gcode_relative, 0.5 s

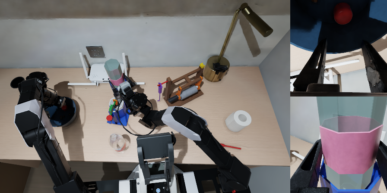R 450 122 206, 88 44 19, 45 -89 0, 60. L 431 437 85, 23 3 -97, 41 90 12, 41. Camera 1 15 851, 47 -1 -88, -12 -99 -5

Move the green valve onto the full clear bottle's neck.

T1 G91 G1 X1.5 Y-1.7 Z41.9 A-0.2 B0.3 C0.0 S44.1
T2 G91 G1 X-14.5 Y-85.5 Z91.0 A-13.4 B-17.3 C-18.6 S51.3
